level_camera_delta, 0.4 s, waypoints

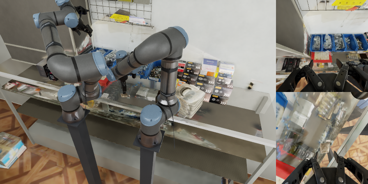R -108 921 1109, 0 100 0, 21 0 -98, 62. L -370 556 1280, 18 87 45, 94 -2 -34, 87. Camera 978, 0 65 76, 100 0 0

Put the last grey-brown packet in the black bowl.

R498546502500499500501 L500500500500500500501
